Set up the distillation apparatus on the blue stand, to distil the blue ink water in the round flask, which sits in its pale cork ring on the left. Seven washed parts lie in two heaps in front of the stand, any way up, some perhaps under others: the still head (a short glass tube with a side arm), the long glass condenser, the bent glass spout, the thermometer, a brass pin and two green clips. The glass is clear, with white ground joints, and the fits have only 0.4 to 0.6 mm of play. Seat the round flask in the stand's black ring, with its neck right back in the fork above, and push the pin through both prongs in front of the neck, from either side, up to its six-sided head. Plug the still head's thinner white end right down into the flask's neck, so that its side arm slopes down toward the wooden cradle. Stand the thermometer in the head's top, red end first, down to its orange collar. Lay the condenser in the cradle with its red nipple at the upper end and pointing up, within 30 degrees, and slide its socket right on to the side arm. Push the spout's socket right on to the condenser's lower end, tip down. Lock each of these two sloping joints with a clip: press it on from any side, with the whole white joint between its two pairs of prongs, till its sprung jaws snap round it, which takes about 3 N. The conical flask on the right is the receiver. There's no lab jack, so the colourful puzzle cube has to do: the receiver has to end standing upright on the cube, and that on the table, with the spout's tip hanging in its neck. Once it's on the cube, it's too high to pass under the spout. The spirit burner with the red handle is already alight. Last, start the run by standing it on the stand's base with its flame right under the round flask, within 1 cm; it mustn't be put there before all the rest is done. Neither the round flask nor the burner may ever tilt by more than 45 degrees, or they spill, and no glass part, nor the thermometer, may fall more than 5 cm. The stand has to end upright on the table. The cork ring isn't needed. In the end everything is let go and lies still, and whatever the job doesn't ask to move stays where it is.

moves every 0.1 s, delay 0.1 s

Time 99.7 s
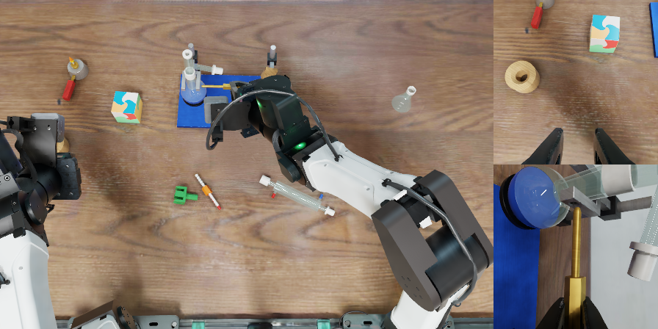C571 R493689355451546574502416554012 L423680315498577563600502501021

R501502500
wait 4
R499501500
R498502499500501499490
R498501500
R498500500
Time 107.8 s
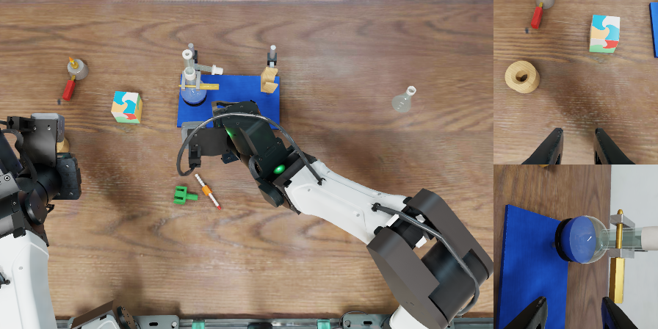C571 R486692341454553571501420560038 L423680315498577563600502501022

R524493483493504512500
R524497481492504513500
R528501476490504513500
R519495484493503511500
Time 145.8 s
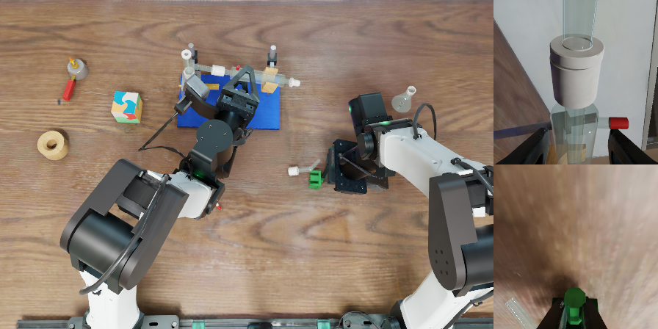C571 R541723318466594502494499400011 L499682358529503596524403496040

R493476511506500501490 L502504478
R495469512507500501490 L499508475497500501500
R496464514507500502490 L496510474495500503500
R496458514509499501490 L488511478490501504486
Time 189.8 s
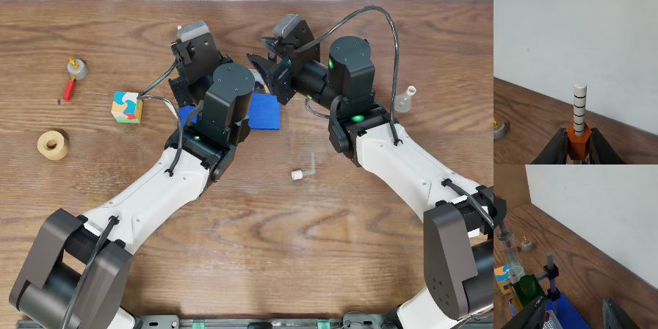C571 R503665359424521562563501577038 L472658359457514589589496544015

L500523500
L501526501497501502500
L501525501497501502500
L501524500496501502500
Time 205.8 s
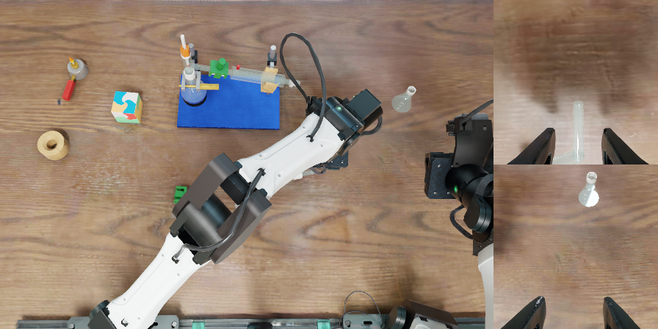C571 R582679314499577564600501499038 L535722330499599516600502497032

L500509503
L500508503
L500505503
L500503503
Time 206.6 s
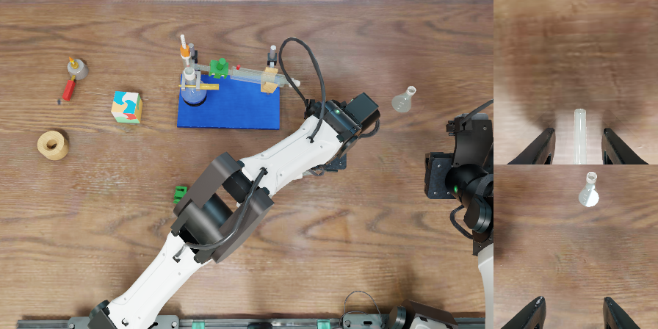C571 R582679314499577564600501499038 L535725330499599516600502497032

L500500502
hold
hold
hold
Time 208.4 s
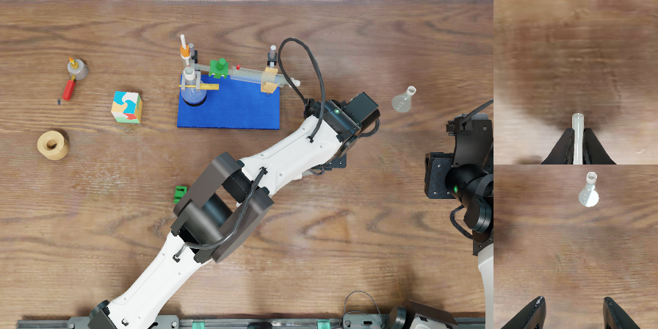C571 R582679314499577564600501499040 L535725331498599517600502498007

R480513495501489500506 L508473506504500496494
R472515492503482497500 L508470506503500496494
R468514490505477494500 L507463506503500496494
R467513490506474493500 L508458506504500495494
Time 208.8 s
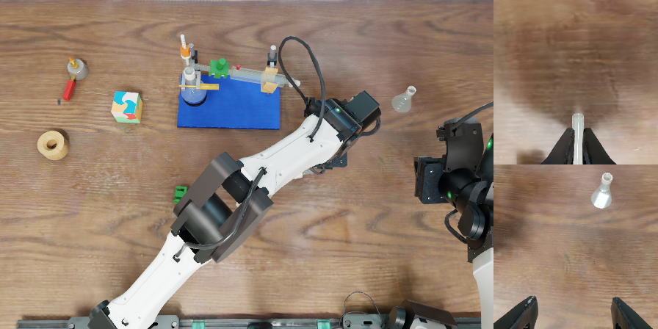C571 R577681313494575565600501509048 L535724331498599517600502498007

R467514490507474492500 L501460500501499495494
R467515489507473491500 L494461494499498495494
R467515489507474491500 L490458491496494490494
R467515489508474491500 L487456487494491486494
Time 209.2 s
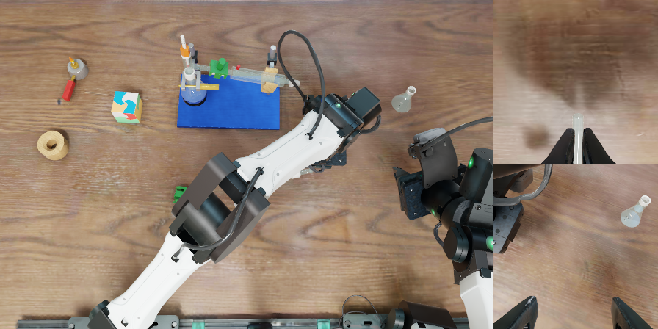C571 R567682311481569570593489535048 L532719329497599514600503501007

R467515489508474491500 L482462481490489483494
R468515488508474491500 L479468475486487482494
R468515488509474491500 L480473472485487481494
R468515487509475492500 L481474471484486480494
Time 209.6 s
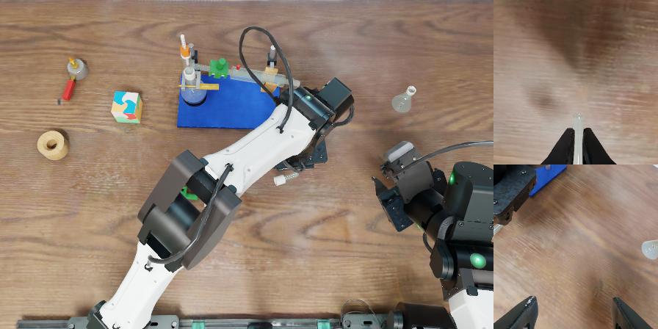C571 R558684309470563571580476555048 L521715323505600501599494515007

R468516487509475492500 L482474470484486479494
R468516487510475492500 L483473470485486479494
R469516487510476491500 L483472473485486479494
R469516486510476491500 L484472475485486478494
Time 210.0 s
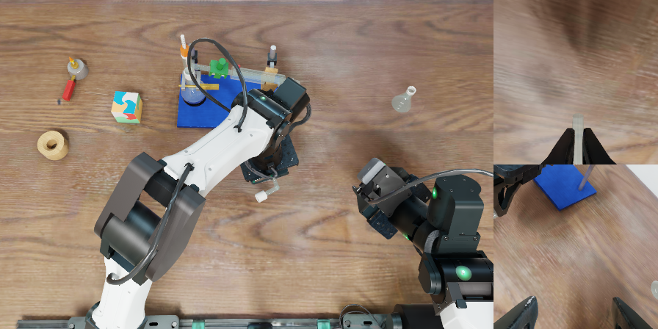C571 R549685306457557570562463569048 L511712315520597487593486534007

R469516486511476492500 L484473481486486478494
R470517485511476492500 L483474484487486478494
R470521484510477492500 L484474487488486477494
R470523484509477492500 L484473489489486476494
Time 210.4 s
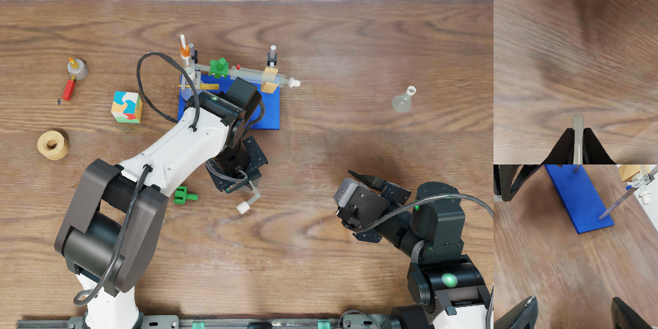C571 R541687304447552567545450574048 L502711311535591478584480550007

R470522484510477492500 L485473490491486475494
R471521484511478492500 L486473492493487475494
R472521483511478492500 L486473492494487475494
R473521482512478493500 L486473493496487475494
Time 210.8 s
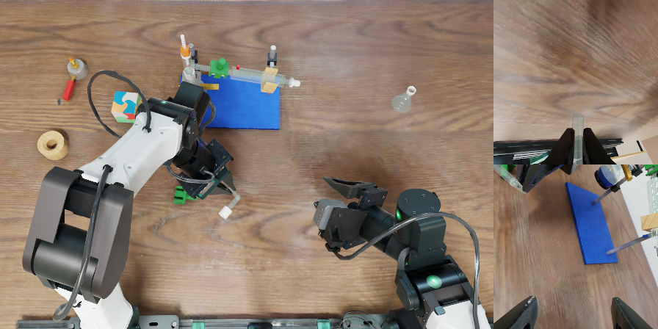C571 R530688302434544560521434572048 L491708308556579476566475571007

R473521482512478493500 L485476493496486474494
R472522480512478493500 L485478493496486474494
R473521480513479493500 L494480496499491480494
R474521480513479493500 L504480499503497485494
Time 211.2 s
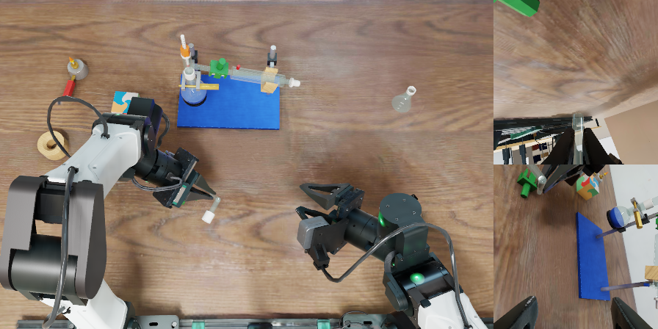C571 R521690299423537552503421561048 L482707305573566481547473584007

R475521480513479494500 L510480501505501489494
R475521479514479494500 L509481501505501491494
R475521478514479494500 L508483501505501492494
R475519477515480495500 L507484501505501493494
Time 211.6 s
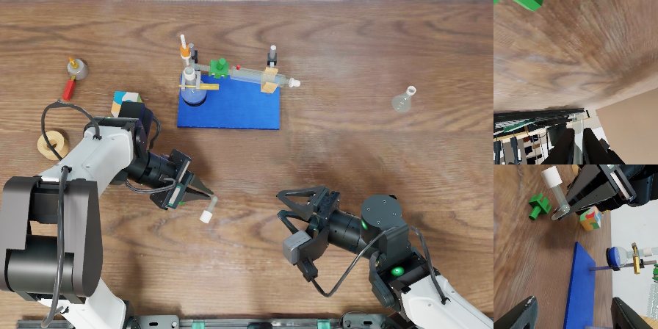C571 R512692297415532542489411545048 L483706306576563482545470584007

R475517479516480496500 L506486500504501494494
R475517480516480496500 L504491500503501496494
R474514483516481497500 L502495500
R473507486517482498500
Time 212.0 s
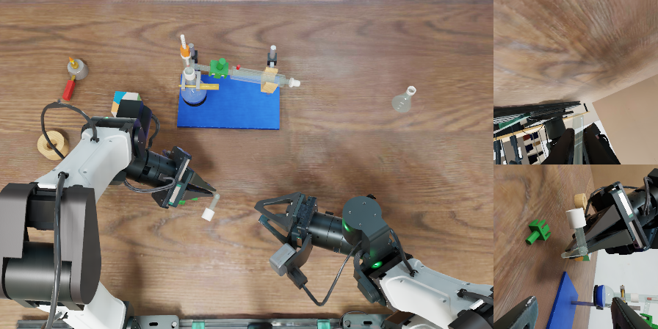C571 R504694294409527532482405527048 L484703306579559484544464582007

R479501491514487499500
R481502494511491500500
R482505495509493500500
R483508496507494499500
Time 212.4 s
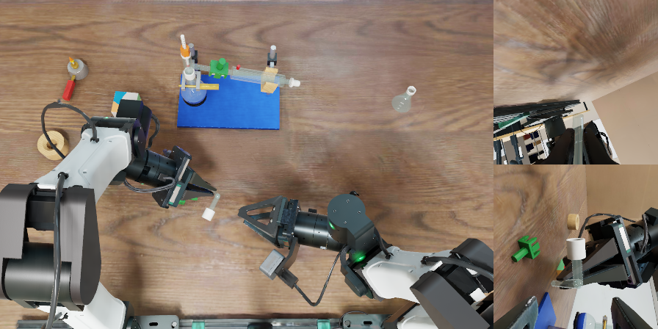C571 R497694292405522523480403510048 L485702306579559484544463582007

R489507496504496498500
R491504498503498499500
R491502499
R491504500501501499500
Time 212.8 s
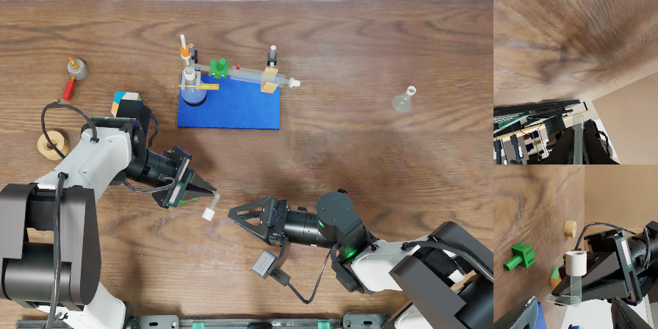C571 R493695292404521520479402505048 L485702306579559484544463582007

R491503502
R492503503502502500500
R492502504
R495504501
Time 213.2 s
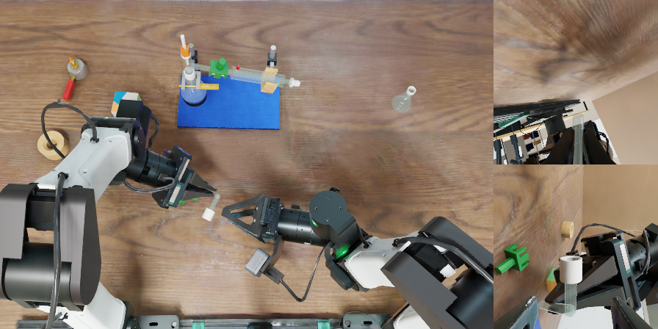C571 R490694294404520521480402503048 L485702306579559484544464582007

R497504500
R499504499
R499504498
R499504498
R499504498
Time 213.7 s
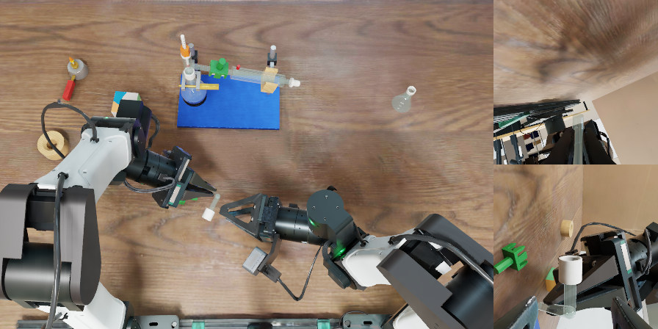C571 R489694294404520521480402502048 L485702306579559484544464582007

R500504498
R500503499
R501502499
R501502499
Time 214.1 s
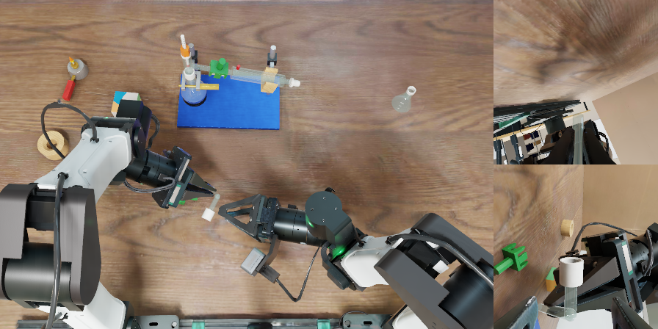C571 R489695294405520522479402502048 L485702306579559484544464582007

R501502498
R501502498
R501502498
R501502498
R501502499
R501502499
R501502499
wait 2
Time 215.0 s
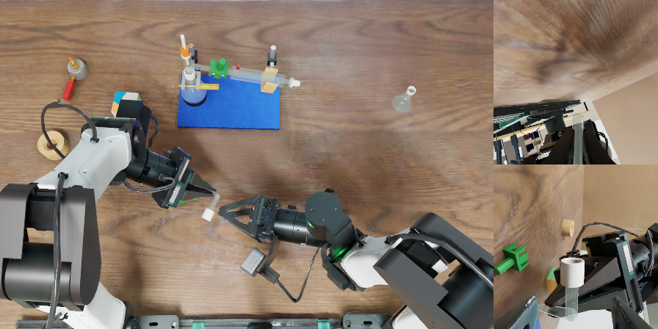C571 R489695294405521522479402502048 L484702306579559484544464582007

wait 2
R497501500
R494501501
R494501501
R492498504500501500500
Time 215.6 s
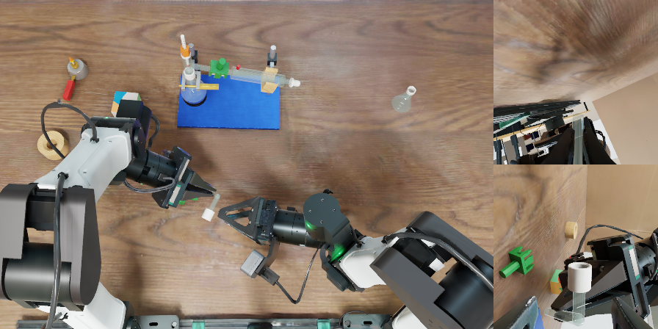C571 R489697293405522521478403503048 L484702306579559484544464582007

R490496505
R490495506
R489495507
R488496508
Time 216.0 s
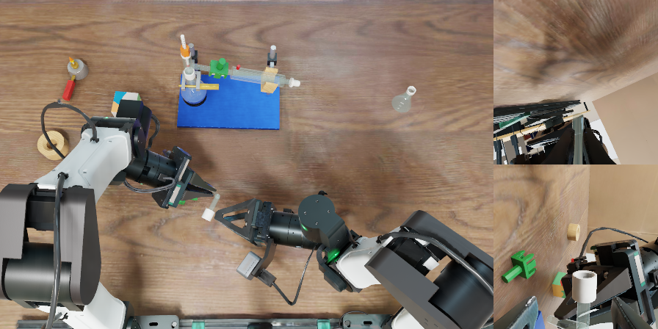C571 R487698292405523521477403504048 L484702306579559484544464582007

R489495508
R489494508
R488493507
R488493507
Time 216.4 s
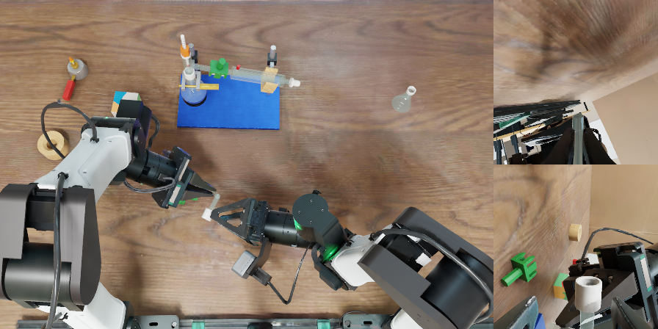C571 R485699293405524521477403504048 L484702306579559484544464582007

R488494507
R488494508
R489494508
R491493507
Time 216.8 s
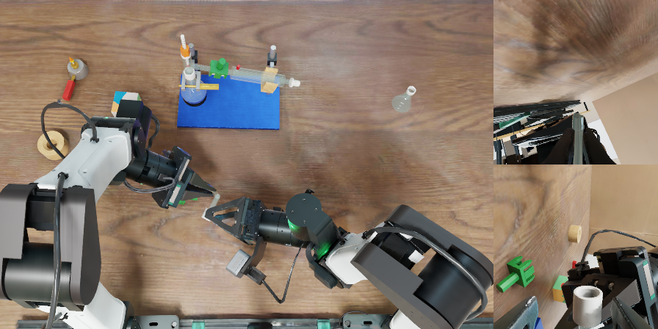C571 R483699294405524521476403504048 L484702306579559484544464582007

R493492506
R494492505
R494492506
R494492505
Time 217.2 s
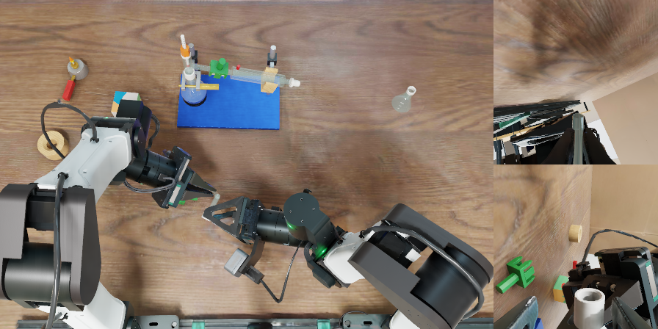C571 R482699294405524521476403504048 L484702306579559484544464582007

R496494504
R498497502
R499498501
hold
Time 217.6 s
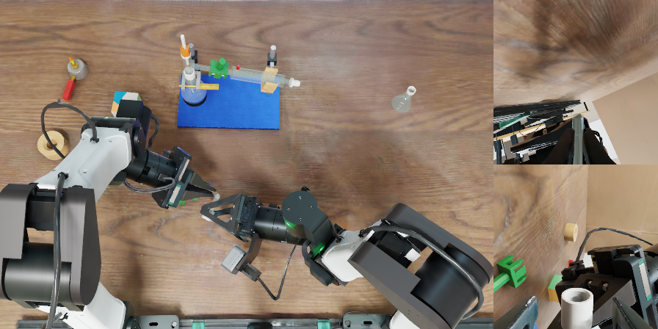C571 R481698295405522522478403503048 L484702306579559484544464582007

hold
hold
R500500500500500500460
R500500500500500500460
R500499500500500500474
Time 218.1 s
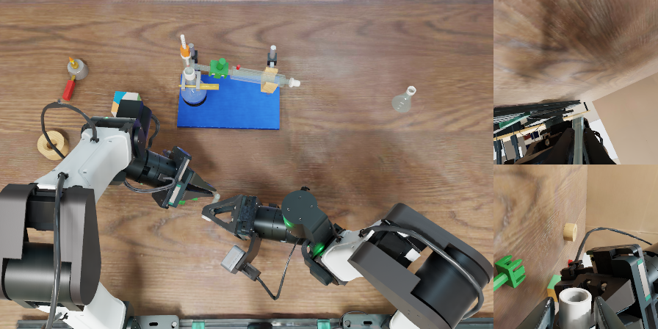C571 R481698295405522522478402503018 L484702306579559484544464582007

R500500500500500500484
R500500500500500500484
R500500500500500500484
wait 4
L500500500500500500518
L500500500500500500518
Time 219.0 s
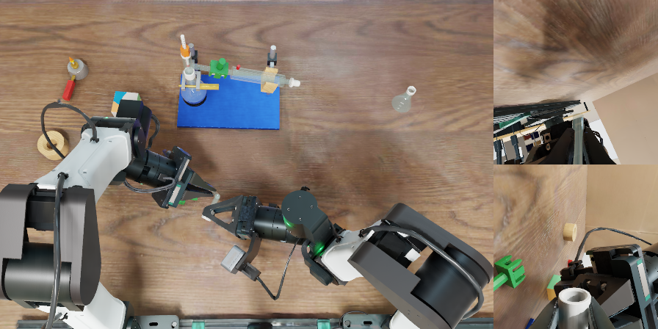C571 R481698295405522522478402503018 L484702306579559484544464582009

L500500500500500500513
hold
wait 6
L499498504501500501500
L498497508502500502500
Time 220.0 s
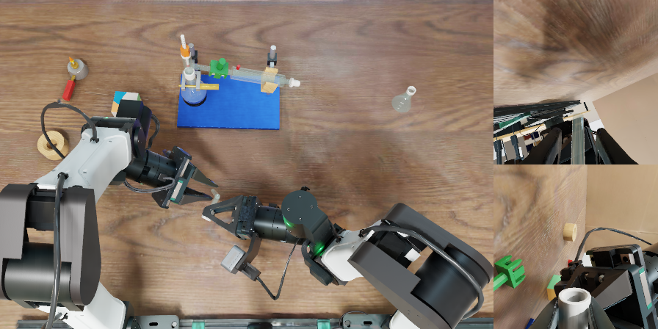C571 R481698295405522522478402503018 L484702306579559484544464582024

L493494508502500503500
L488493506
L483494504500500502500
L479496505500500501500
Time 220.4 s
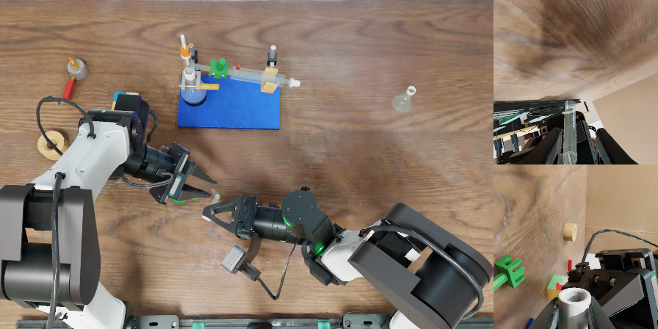C571 R481698295405522522478402503018 L483699307578560483545466583024

R513497507498503500490 L480495504
R527495513496506499490 L482495502502501500500
R538492518495508499490 L483495501
R533489512496506501490 L487498501502502499500
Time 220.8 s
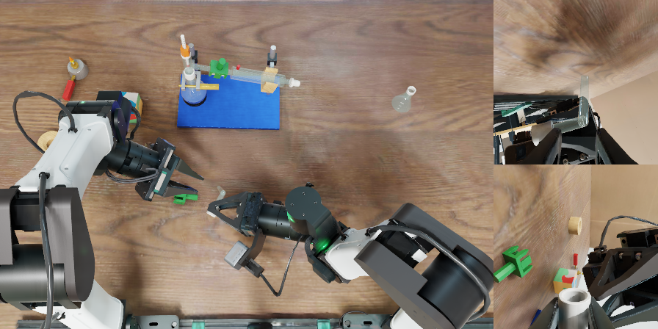C571 R485698298407525526477403508018 L478695307579560483543466584024

R533492508495506501490 L491501502503502500500
R537497507492507499490 L495504502
R541497509491508499490 L496505501
R536490517493509501490 L496505501
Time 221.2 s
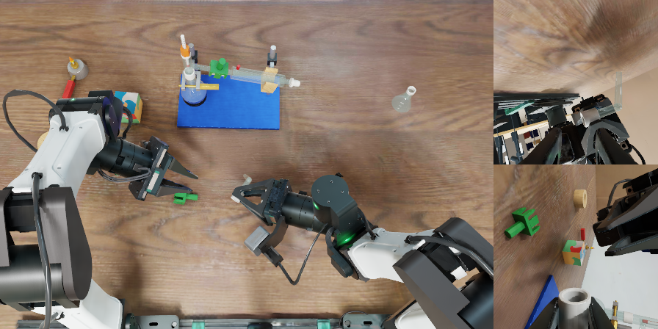C571 R496696304410528534476404517018 L476694307579559484544464582024

R530487522495510502490 L496505501
R526485527496512502490 L497505501
R516484521499508503490 L498504500
R518484524498510503490 L499503500
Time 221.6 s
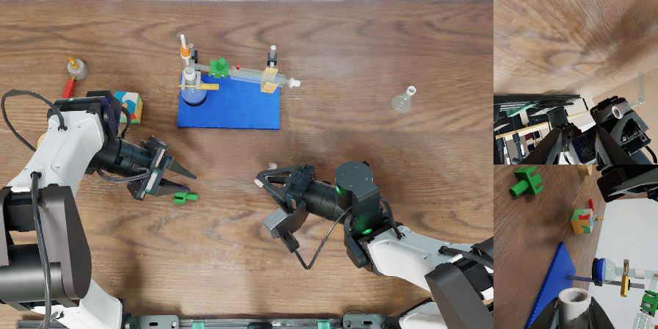C571 R506694312415532543479406527018 L475694308579560484545464582024

R525489528494513502490
R525488527495513502490
R526485530495514502490
R528487532494515502490
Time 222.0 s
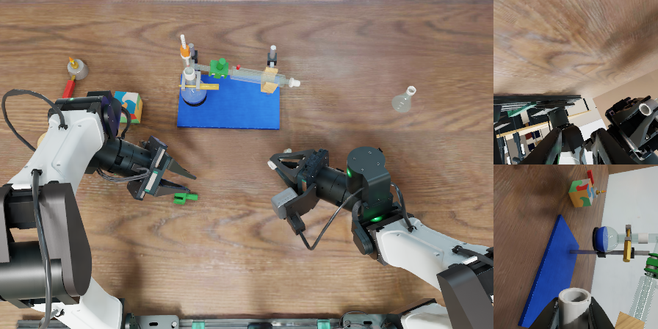C571 R513693319421535551483409537018 L475695308578560483545464582024

R526487529496514502490
R527489530495515502490
R529495531492516501490
R526495529493515501490
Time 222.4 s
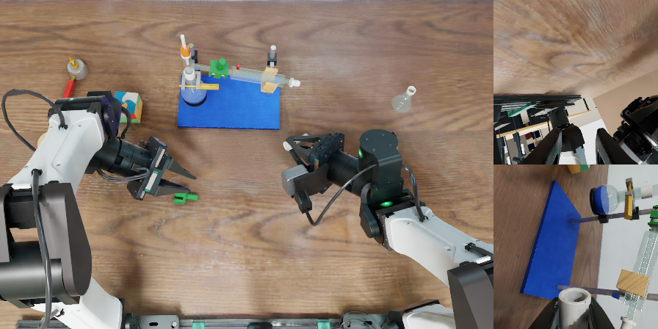C571 R520692328429540559489412547018 L475695308578560483545464582024

R528496531493516502490
R530501531491517502490
R528501528492515502490
R527499531492516502490
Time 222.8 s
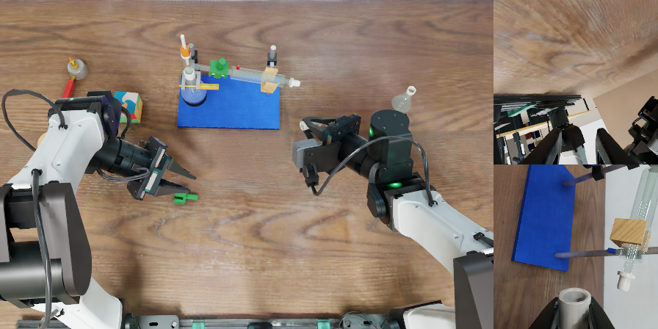C571 R528692338439545566498417555018 L475695308578560483545464582024

R526499533492517502490
R522499528494515502490
R513501526494515502490
R505504524493514502490
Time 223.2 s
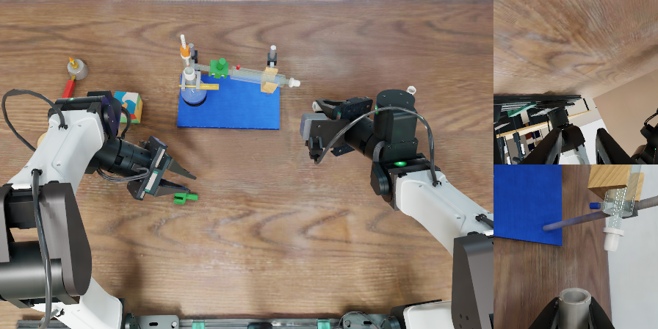C571 R534692347449549571508421561018 L475695308578560483545464582024

R501504523493513502490
R498503519494511502490
R497502515496509501490
R497502513497508501490
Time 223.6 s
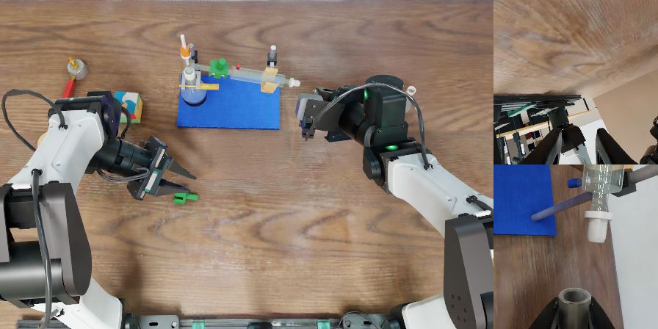C571 R534693353457554573517426565018 L475695308578560483545464582024

R498502510497506501490
R497500507498505501490
R495498506499503501490
R493496505
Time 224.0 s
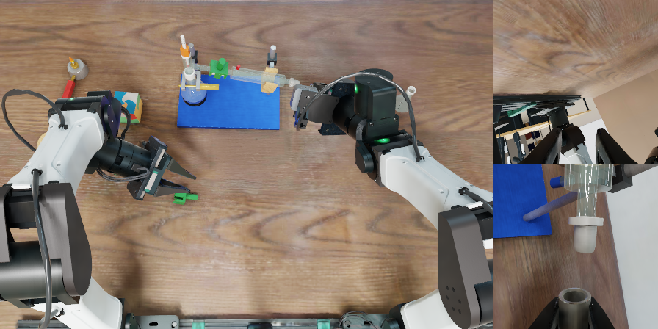C571 R533693356461555574521427565018 L475695308578560483545464582024

R494497504500502500490
R497499503
R499500502
R500500502
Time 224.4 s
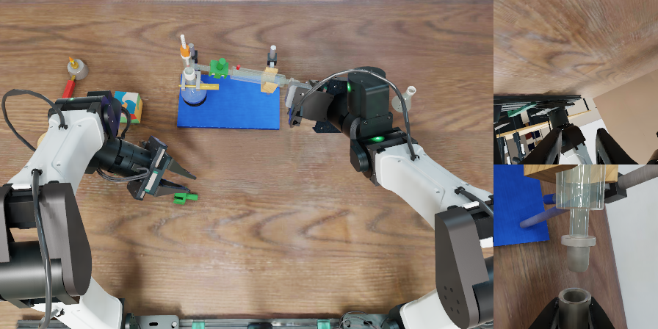C571 R531693357462555574522427565018 L475695308578560483545464582024

R500500502
hold
hold
hold
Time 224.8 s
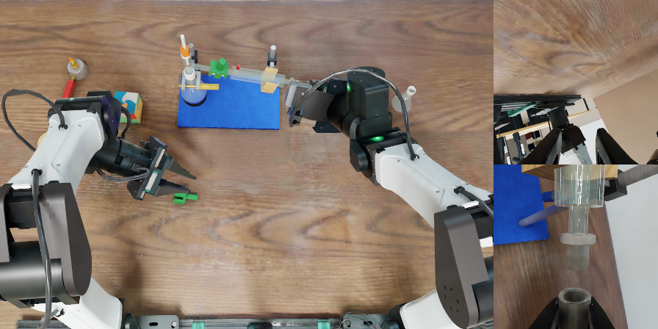C571 R531693357463555575522427565018 L475695308578560483545464582024

hold
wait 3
R497499500
R494498500
R495498500
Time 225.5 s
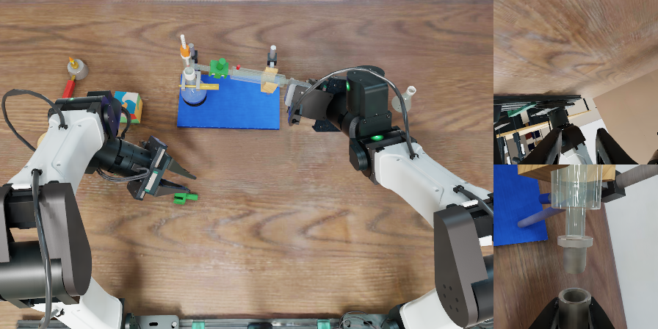C571 R530692357462555575522427565018 L475695308578560483545464582024

R495498500
R495498500
R495498500
R497499500
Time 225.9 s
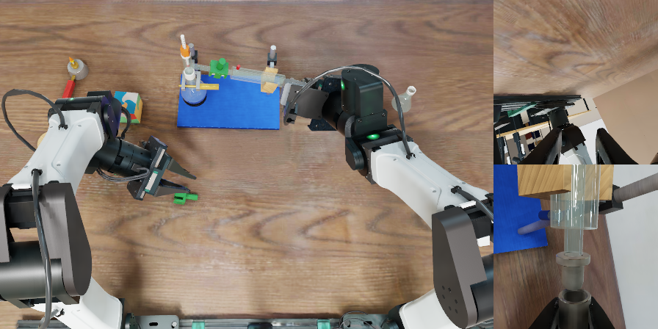C571 R529691357462555575522427565018 L475695308578560483545464582024

hold
hold
hold
hold
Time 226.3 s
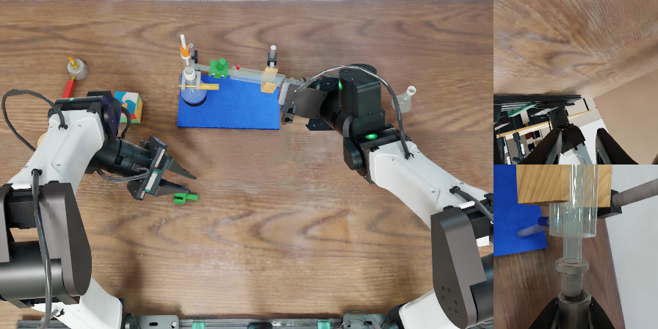C571 R528691357463555575522427565018 L475695308578560483545464582024

hold
R498500499
R496500499
R494500499
R494499500
R494498500
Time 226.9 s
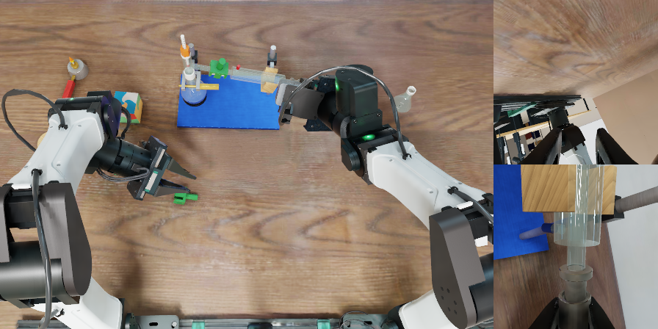C571 R527691357463555575522427565018 L475695308578560483545464582024

R493498500
R493498500
R492498500
R495498500
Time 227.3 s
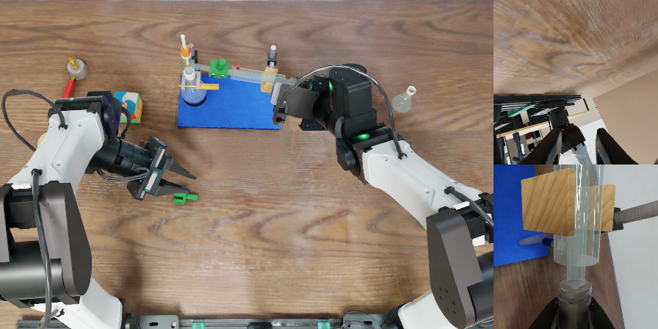C571 R525691357463555575522427565018 L475695308578560483545464582024

R498499500
R498499500
R497499500
R497499500
R497499500
R498499500
R498499500
R498499500
R498499500
R498499500
R498499499
R498499499
R498499499
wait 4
R499500500500500501507
hold
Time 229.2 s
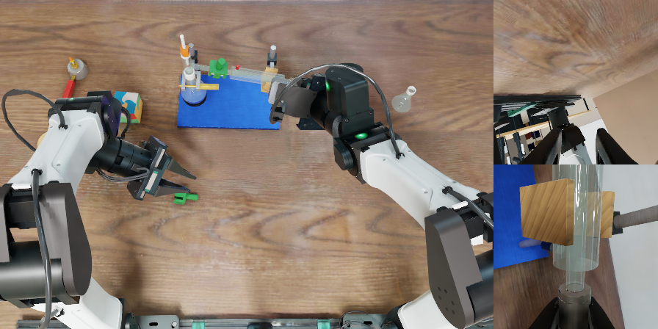C571 R524691357463555575522427565018 L475695308578560483545464582024

hold
hold
hold
R500500500500499500509
hold
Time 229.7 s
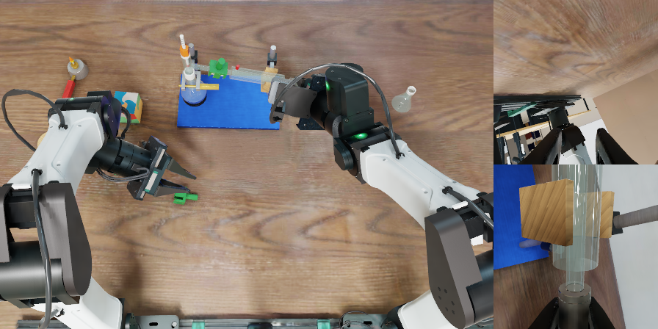C571 R524691357463555575523427565018 L475695308578560483545464582024

hold
hold
hold
R500500500500499500514
hold
